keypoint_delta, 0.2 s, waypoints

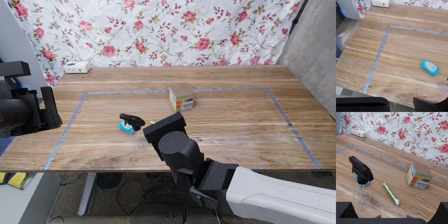R -1 440 307, -28 29 92, 91 -24 35, 43. L -338 349 291, -21 65 73, 97 2 26, 74. Camera 615, -1 72 69, 100 2 0

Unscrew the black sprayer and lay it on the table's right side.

R467521498506485511518483504 L500507498509509489508512493
